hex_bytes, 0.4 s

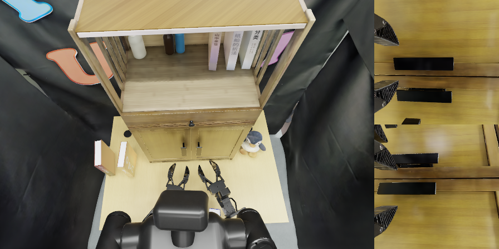R 73 1107 308, -42 1 91, 91 0 42, 57. L -58 1141 306, 23 0 97, 97 0 -23, 57. Camera 1427, -2 90 44, 100 2 0

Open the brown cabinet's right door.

7FC800861800800800779807801800800800800782
